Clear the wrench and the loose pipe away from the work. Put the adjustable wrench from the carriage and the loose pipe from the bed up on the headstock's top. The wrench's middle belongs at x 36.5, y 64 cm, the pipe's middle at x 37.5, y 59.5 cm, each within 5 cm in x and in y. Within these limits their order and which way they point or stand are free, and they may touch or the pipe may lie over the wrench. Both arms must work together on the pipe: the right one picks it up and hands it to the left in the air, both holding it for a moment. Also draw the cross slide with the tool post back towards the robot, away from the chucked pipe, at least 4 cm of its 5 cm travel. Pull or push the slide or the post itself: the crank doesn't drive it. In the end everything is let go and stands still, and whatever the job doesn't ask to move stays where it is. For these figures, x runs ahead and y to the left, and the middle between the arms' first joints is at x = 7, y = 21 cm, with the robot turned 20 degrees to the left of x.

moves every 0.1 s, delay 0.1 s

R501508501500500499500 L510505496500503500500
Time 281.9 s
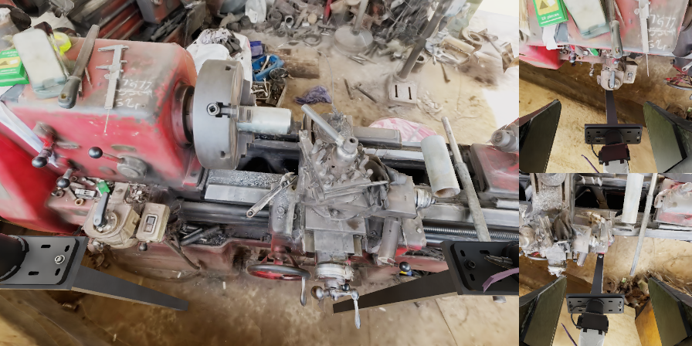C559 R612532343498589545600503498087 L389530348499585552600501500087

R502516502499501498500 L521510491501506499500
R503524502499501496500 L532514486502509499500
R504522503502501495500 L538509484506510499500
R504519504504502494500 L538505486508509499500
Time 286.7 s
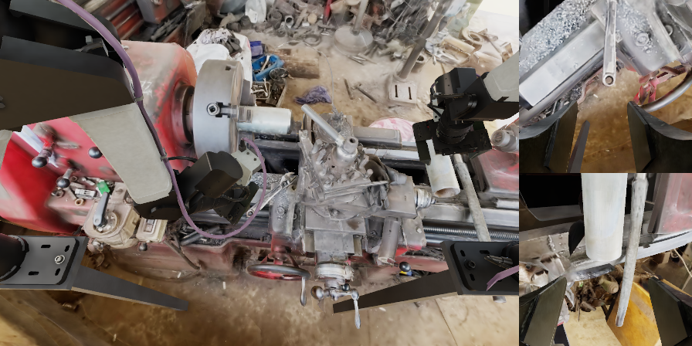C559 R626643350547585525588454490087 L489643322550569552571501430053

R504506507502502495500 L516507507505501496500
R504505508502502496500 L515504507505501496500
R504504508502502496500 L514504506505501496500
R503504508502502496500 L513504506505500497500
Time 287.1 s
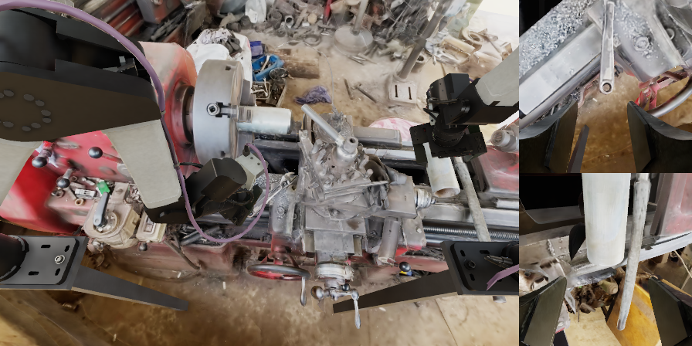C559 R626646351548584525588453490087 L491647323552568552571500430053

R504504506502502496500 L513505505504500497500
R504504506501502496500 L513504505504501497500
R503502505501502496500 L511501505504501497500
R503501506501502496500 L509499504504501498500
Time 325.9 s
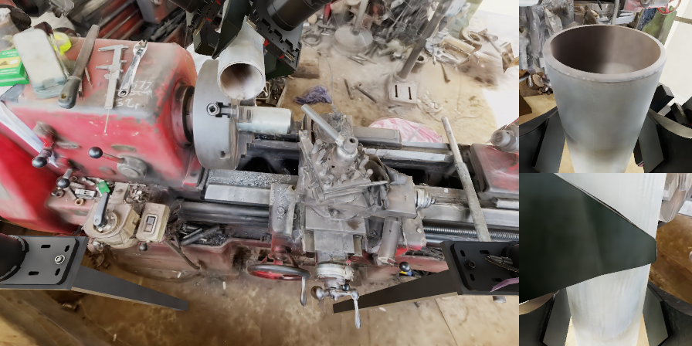C559 R486565342436571529575566501066 L495566358574564522564423507067

R490480498502497508490 L500498503
R490480498501497508490 L500498503
R490480497501497508490 L500498502
R489481497501498508490 L499499502
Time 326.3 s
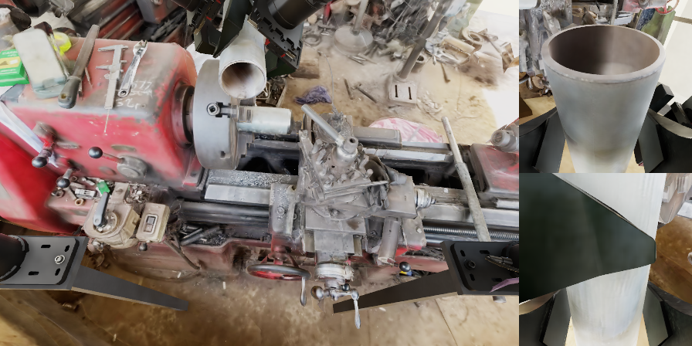C559 R487565342436571530575566502066 L496566358575563523563423505066

R489481496501497508490 L499499502
R489481497501498508490 L499499502
R489481497501498508490
R489481497501498508490
R489481497501498508490
R495492496499498503490 L500493501500499498490
R500502496498499500490 L500488501500499497490
R504509496497500497490 L501484501500499496490
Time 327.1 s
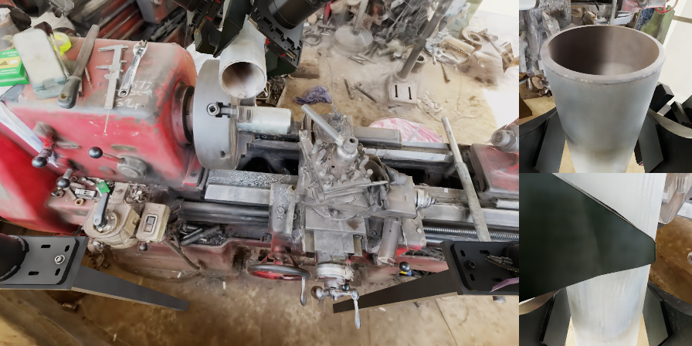C559 R487565342436571530575566502066 L496566358575562522563422505066

R504509496497500497490 L501484501500499496490
R507514495496500495490 L502481501500499495490
R510518495495501493490 L502479500500499494490
R512522495495501492490 L502477500500499494490
R513524494494501491490 L502476500500499493490
R514527494494501490490 L503474499500499493490
R516530494494501489490 L503473499500499493490
R517532494493502488490 L503472499500500492490
R519535493493502487490 L503470499500500492490
R519535493493502487490 L503470499500500492490
R519536494493502487490 L503471499500500492490
R518536494493502487490 L502471499500500492490
R518536494493502487490 L502471499500500492490
R518536494493502487490 L502471499500500492490
R518536494493502487490 L502471499500500492490
R518536494493502487490 L502471499500500492490
R518535494493502487490 L502471499500500493490
R518535494493502487490 L503472499501500493490
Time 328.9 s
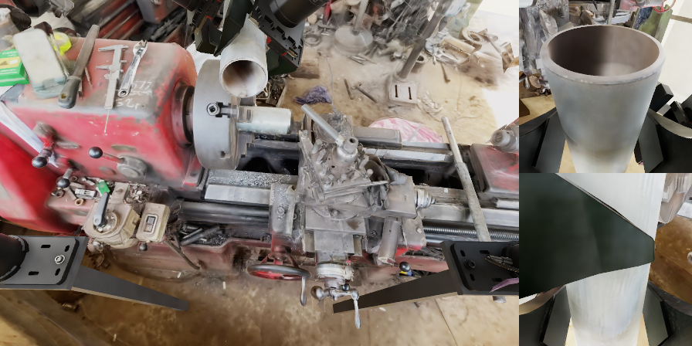C559 R487564342436571530575566502066 L496565358576562522562422506066

R518535494493501487490 L503473499501500493490
R518535494493502487490 L503473499501500493490
R518535494493502487490 L503473500501500494490
R518536494493502487490 L503473499501500494490
R518535494493502487490 L503473500501500494490
R518535494493502487490 L503473500501500494490
R518536494493502487490 L503473499501500494490
R518536494493502487490 L503473499502500494490
R518535494493502487490 L503473500502500494490
R518536494493502487490 L503473500502500494490
R518535494493502487490 L502473500502500494490
R517536494493502487490 L503473500502500494490
R518536494493502487490 L503473500502500494490
R518536494493502487490 L503473499502500494490
R518536494493502487490 L503473499502500494490
R518536493493502487490 L503473500502500494490
R518536494493502487490 L503473500502500494490
R520535496494502486490 L501478500502500496490
R522536498495502485490 L500482500503500497490
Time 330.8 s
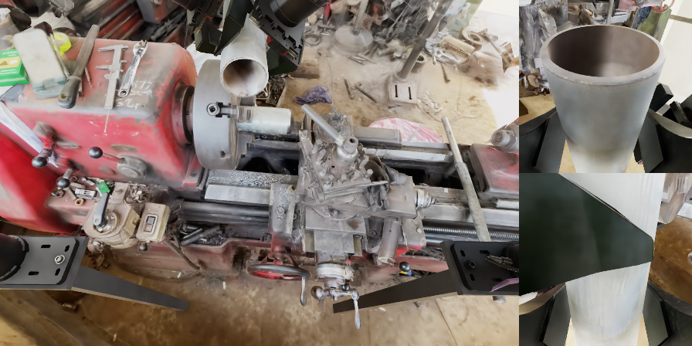C559 R487564342436571530575567503066 L496565358576561522562422507066

R523534497495502485522 L499482500503500497490
R523533495494502485522 L497482500502500497490
R531523490494502485520 L493483499502500497490
R539515486494502485500 L489483498502500498490
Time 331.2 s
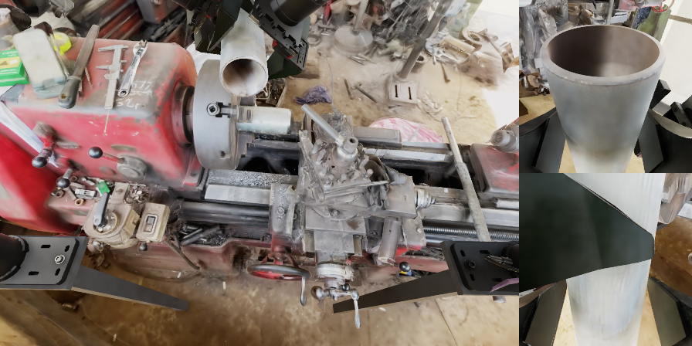C559 R487563342435570530574567503086 L496565358576561522561421507066

R547508482493502485500 L478488500502501504490
R552507478492501483500 L469490502501502511490
R549519481491502481500 L470489501501503512490
R556533485489502479500 L467489502501503516490
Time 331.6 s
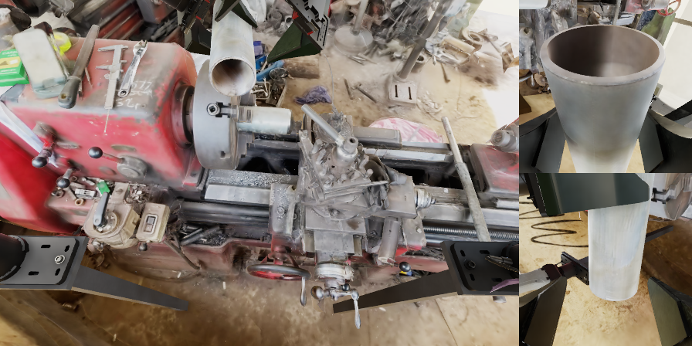C559 R493550339432565534571571506087 L490567360573565522565424509066

R563544487488502477500 L465495503500504520490
R555550489487501477500 L471501499499503518490
R546546488487500478500 L474509496496503516490
R545551490486499476483 L469519495494502520490
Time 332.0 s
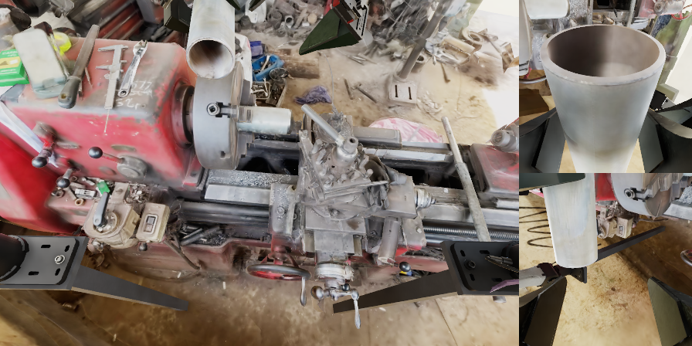C559 R503548339435567536573568504087 L483561364567570524572430504066

R554560492484500472483 L462521496492503524490
R550557492485500473489 L468515497494502520490
R546555489485500474500 L469511495495502518490
R547559488484500472482 L464512493494502521490
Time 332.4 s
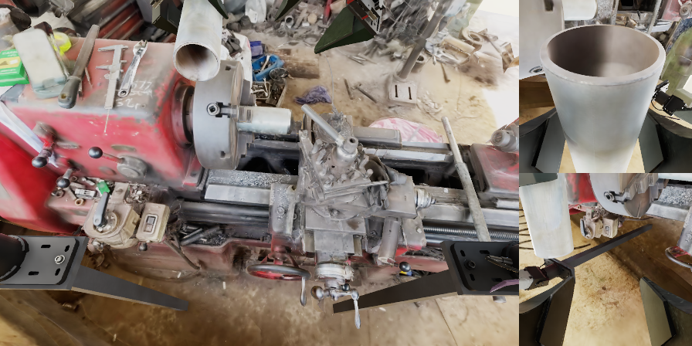C559 R511552342441573535578562502070 L476565367557579523580441505066

R553566493483501468482 L459515493492503524490
R549563492483501470489 L465514492492503521490
R545562491483501471500 L465515489492503520490
R547567492482501468483 L460516487491503523490
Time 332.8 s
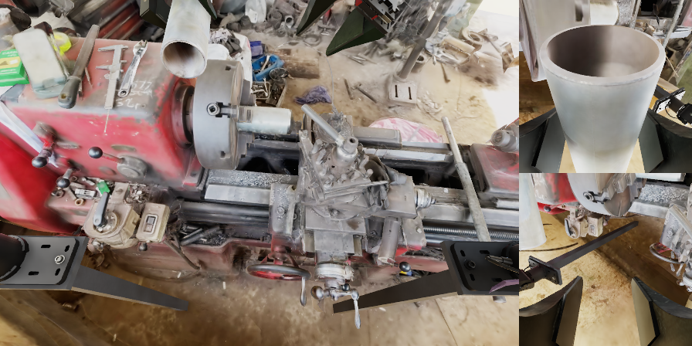C559 R516555343447577534582557501052 L471566370549584523586449504066

R543563491483501471483 L467513484491504520490
R550567495482502468490 L460514487490503523490
R544557491483502472500 L464512485490503520490
R544555490483502472500 L464512483490503520490
